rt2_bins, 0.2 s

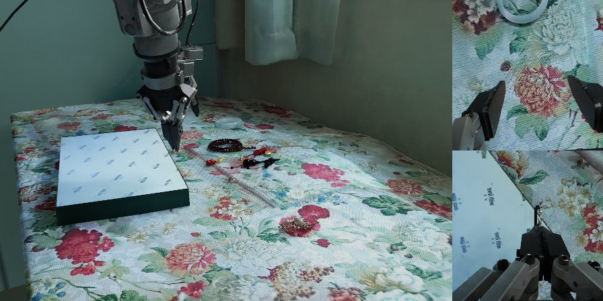R 450 -65 95, 18 19 -96, 69 -72 -1, 4. L 594 236 62, 33 5 -94, 12 -99 -1, 58. Camera 219 -740 367, 41 84 -37, 90 -44 0

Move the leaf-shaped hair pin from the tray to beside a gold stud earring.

0 148 119 128 129 128 150 255 123 150 128 129 126 138 109
